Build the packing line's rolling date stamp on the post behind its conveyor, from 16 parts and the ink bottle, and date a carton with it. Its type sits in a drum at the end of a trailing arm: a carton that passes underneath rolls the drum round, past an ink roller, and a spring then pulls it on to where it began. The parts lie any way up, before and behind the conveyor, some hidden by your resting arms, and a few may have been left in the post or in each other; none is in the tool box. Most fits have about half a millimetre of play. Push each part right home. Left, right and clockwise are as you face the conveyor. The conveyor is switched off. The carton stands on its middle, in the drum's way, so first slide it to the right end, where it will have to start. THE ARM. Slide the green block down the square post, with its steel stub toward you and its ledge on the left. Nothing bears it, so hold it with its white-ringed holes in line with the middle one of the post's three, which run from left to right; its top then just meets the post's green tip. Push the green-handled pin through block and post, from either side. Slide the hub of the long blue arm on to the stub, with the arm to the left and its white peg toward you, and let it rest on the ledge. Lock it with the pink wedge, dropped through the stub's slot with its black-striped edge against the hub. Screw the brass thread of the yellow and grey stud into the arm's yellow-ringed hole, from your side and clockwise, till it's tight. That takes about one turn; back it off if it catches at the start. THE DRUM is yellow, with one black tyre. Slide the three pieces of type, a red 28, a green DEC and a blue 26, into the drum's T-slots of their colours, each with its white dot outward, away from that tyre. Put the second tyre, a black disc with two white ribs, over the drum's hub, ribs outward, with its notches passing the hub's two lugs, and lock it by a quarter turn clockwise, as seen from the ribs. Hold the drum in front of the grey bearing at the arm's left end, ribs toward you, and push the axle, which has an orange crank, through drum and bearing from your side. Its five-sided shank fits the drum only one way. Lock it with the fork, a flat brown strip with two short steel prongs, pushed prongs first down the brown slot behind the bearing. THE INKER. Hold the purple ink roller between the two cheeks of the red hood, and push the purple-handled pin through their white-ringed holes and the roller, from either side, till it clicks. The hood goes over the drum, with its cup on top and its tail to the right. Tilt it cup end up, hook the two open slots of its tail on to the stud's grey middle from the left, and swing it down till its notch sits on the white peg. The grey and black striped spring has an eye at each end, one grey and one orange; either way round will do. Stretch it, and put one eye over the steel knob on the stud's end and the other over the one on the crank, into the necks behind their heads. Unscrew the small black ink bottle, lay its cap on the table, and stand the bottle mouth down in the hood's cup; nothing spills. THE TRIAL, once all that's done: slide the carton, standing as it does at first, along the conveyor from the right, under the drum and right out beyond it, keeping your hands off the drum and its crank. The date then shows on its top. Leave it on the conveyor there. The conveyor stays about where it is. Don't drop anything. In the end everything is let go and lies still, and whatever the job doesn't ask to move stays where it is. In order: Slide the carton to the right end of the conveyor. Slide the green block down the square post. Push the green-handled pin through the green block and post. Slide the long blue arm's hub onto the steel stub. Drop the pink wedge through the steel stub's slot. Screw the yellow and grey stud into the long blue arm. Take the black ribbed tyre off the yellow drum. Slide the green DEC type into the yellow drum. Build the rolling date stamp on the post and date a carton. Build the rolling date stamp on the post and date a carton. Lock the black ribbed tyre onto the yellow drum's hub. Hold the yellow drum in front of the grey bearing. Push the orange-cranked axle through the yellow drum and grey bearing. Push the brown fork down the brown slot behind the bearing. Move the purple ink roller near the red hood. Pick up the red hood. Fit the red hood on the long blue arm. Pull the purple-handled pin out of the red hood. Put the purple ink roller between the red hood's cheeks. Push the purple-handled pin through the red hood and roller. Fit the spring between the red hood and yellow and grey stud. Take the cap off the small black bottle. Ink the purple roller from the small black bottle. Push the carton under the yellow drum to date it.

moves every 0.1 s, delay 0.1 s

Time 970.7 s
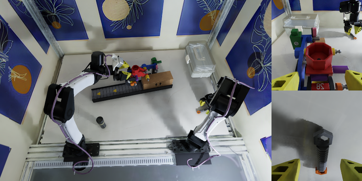C557 R600731360476597491538501407050 L486679400595526520521501402056

R494508495
R494507495
R495506496
R497503499
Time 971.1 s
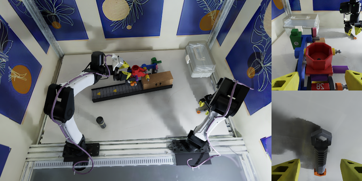C557 R599733359475596491538501407050 L486679400595526520521501402056

R499502500
hold
hold
hold
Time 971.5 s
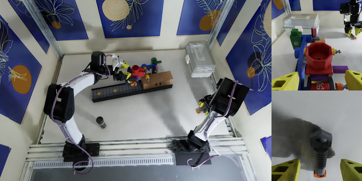C557 R599733359475596491538501407050 L486679400595526520521501402056

hold
R499500499499500500460
R499500499499500500460
R499500499500500500475
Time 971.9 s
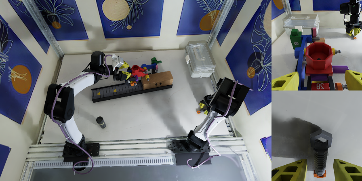C557 R599733359475596491538501407023 L486679400595526520521501402056

R499500500500500500493
R499500500500500500493
R499500500500500500494
R499500499
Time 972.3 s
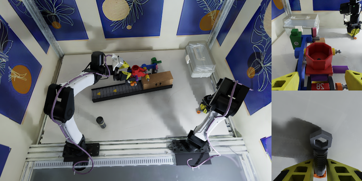C557 R599733359475596491538501407013 L486679400595526520521501402056

R500500499
R499500499
hold
R499488499 L500505492503499506495
R499477499 L500510485506498512495
R486471502506500501490 L499514479508496518500
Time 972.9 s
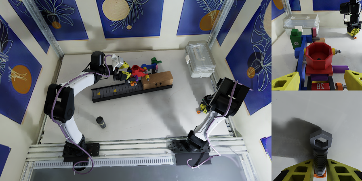C557 R599733359475596490538501407013 L486680400594526521521502402053

R473465507512500502490 L496515474509495521500
R473467509514500501490 L496515475507495518500
R466473509517501503490 L493520476506494519500
R463480511518503504490 L491526478505493521500
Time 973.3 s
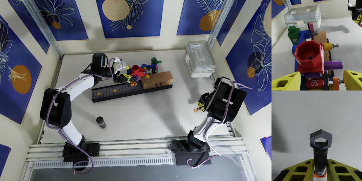C557 R592727360474596499539509409013 L487680396589536527523515404051

R467484512518503504490 L492526479503494519500
R468481519522503503490 L490523477504495520500
R469480524525504502490 L488523477505495521500
R472481522523504501490 L487522477505495520500
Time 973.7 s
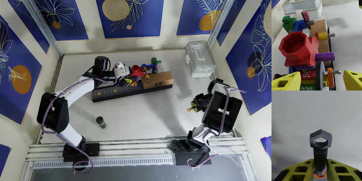C557 R580724359469594511538523410013 L486684392582548533524524406051

R470480524525504502490 L487522476506495520500
R468479527526504503490 L485522476506494521500
R472481525524503503490 L486521478505495519500
R470478527526503503490 L485521478506495520500
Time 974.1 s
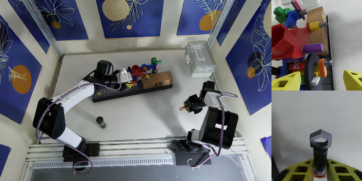C557 R568722360466590526537539415013 L486687386573557538522533408051

R469476529528504503490 L484522479506494521500
R471477527526503503490 L484521479505494520500
R470473530527504504490 L485517485504495516500
R470471534529505504490 L484513491502496511500
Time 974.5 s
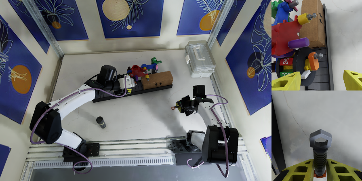C557 R556721362462583541536554424013 L485690381563564544519542411051

R474472532527505503490 L485512493501497508500
R475468534529507504490 L487511492500498507500
R474464537531508505490 L488510491500499506500
R476464535530508505490 L489508491500499506500
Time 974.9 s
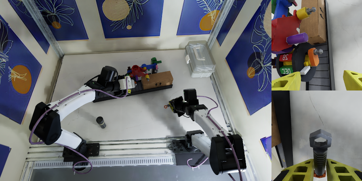C557 R544720364458575551536566434013 L484691381560566546520544412051

R474460536531508507490 L492507492500499505500
R472454539533509508490 L495504495500500503500
R474454536532509508490 L498503497
R471453535532509510490 L500502498
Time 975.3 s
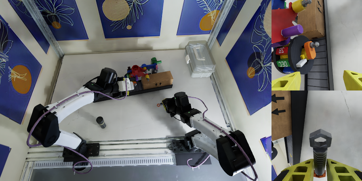C557 R534718366455564562534577446013 L481693380556568547518545413051

R470449534533510512490
R472449532531509512490
R470444530533510514490
R468441528535511516490
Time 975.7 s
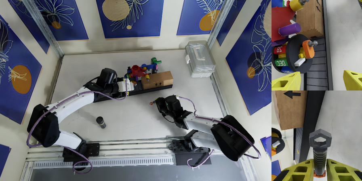C557 R523717369453552571533585459013 L481693379556569547518545412051

R471444524532510516490
R471442523533510518490
R471438524534511520490
R472440521531509519490
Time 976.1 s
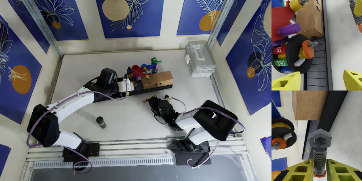C557 R512715371452537579529592474013 L481693379556569546518545412051

R477438527529509518490
R486433528526509518490
R488439529523508516490
R491449525520507513490
